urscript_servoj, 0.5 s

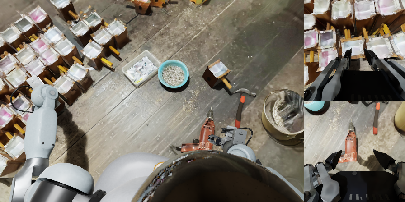R joints -43 32 -33 113 90 -24 52, 350 -223 196, 39 3 -92, 7 -100 0, 91. L joints 74 -58 -54 -84 -69 39 -48, 307 694 204, 21 52 -83, 84 -53 -12, 38. Camera 106 56 1236, 30 9 -95, 30 -96 0
servoj([-0.7587, 0.5630, -0.5728, 1.9698, 1.5756, -0.4122, 0.9012]) # right
rq_move(3) # right
servoj([1.2867, -1.0065, -0.9443, -1.4601, -1.2008, 0.6884, -0.8360]) # left
rq_move(151) # left

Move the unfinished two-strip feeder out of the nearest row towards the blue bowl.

servoj([-0.7513, 0.5612, -0.5830, 1.9698, 1.5791, -0.4079, 0.9012]) # right
rq_move(1) # right
servoj([1.2396, -0.8891, -0.8574, -1.3215, -1.3658, 0.6023, -0.9160]) # left
rq_move(154) # left
